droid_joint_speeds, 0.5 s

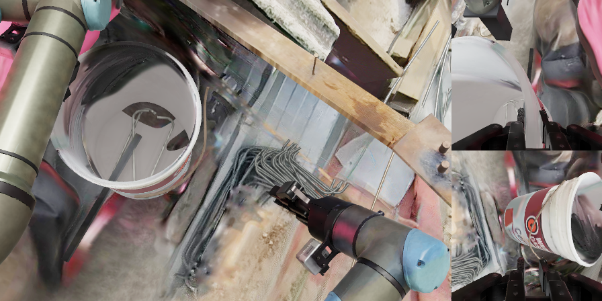R joints 78 -97 120 -113 -43 -4, 466 31 360, 15 73 -67, 4 67 74, 21. L joints 114 -71 78 -75 -96 19, 432 520 338, -31 -23 -92, -14 97 -20, 20. Camera 189 -23 1242, 32 19 -93, 52 -85 0

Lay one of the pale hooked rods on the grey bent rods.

[0.00, 0.00, 0.00, 0.00, 0.00, 0.00, 0.77, -0.02, -0.03, 0.03, -0.03, 0.01, -0.03, 1.00]
